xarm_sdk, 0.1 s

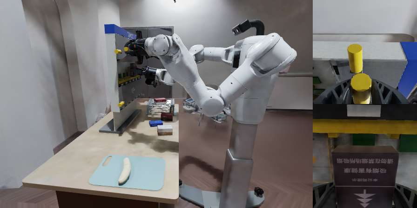R 658 -148 386, 99 1 17, -1 100 0, 55. L 610 91 497, 87 -50 0, 0 0 100, 20. Camera 317 903 447, 17 -95 -27, -98 -17 0
right.set_servo_cartesian([658.0, -148.5, 386.5, -1.4, 80.3, -0.9])
right.set_gripper_position(526)
left.set_servo_cartesian([609.9, 91.0, 496.8, 90.2, 0.1, 60.0])
left.set_gripper_position(192)

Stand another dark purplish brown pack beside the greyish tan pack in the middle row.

right.set_servo_cartesian([679.3, -149.1, 387.1, -2.2, 80.3, -1.8])
right.set_gripper_position(456)
left.set_servo_cartesian([610.0, 91.0, 496.9, 90.1, 0.1, 60.1])
left.set_gripper_position(156)
